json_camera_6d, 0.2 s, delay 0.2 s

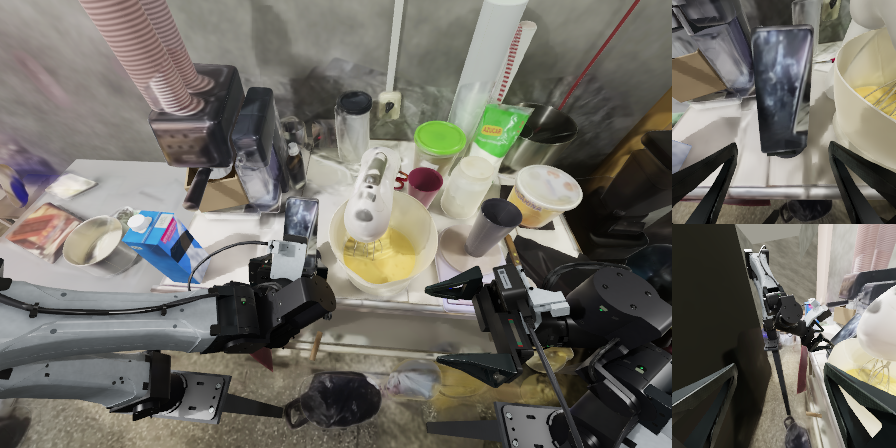R 145 135 382, -99 2 10, 6 -73 68, 95. L -88 78 575, 4 -44 90, 99 12 2, 98. Camera 626, -4 -59 -81
{"right": {"position": [0.145, 0.135, 0.382], "rotation": [-0.086, -0.685, -0.724, 0.057, -0.729, 0.683], "gripper": 0.095}, "left": {"position": [-0.088, 0.078, 0.575], "rotation": [0.117, -0.890, -0.440, 0.992, 0.122, 0.018], "gripper": 0.098}}

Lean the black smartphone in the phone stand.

{"done": true}
